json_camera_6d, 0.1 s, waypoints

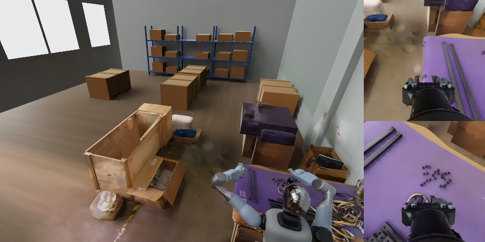R 1085 693 1930, -9 65 76, 95 -18 26, 22. L 603 602 1944, 18 46 87, 95 14 -27, 42. Camera 1565, 0 -88 -47
{"right": {"position": [1.085, 0.693, 1.930], "rotation": [-0.300, -0.740, 0.602, 0.950, -0.175, 0.258], "gripper": 0.022}, "left": {"position": [0.603, 0.602, 1.944], "rotation": [0.244, -0.875, 0.417, 0.952, 0.136, -0.273], "gripper": 0.042}}

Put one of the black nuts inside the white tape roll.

{"right": {"position": [1.073, 0.693, 1.941], "rotation": [-0.125, -0.805, 0.581, 0.992, -0.089, 0.090], "gripper": 0.022}, "left": {"position": [0.603, 0.602, 1.944], "rotation": [0.248, -0.876, 0.413, 0.952, 0.140, -0.274], "gripper": 0.042}}
